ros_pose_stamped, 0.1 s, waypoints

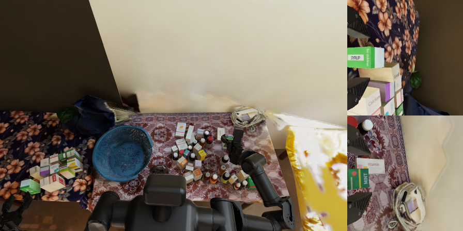R 523 -377 167, 77 -5 -64, -9 -100 -2, 69. L 102 800 138, 88 29 -38, 31 -95 0, 73. Camera -114 -42 1305, 57 3 -82, 6 -100 1
right_pose: {position: {x: 0.5229, y: -0.3771, z: 0.1673}, orientation: {x: 0.905, y: -0.045, z: 0.424, w: 0.009}}
right_gripper: {position: 0.0692}
left_pose: {position: {x: 0.1016, y: 0.7997, z: 0.1383}, orientation: {x: -0.819, y: -0.129, z: -0.551, w: 0.090}}
left_gripper: {position: 0.0725}

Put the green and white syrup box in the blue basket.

right_pose: {position: {x: 0.5207, y: -0.3851, z: 0.1688}, orientation: {x: 0.904, y: -0.044, z: 0.424, w: 0.015}}
right_gripper: {position: 0.0697}
left_pose: {position: {x: 0.1013, y: 0.8004, z: 0.1378}, orientation: {x: -0.820, y: -0.123, z: -0.552, w: 0.087}}
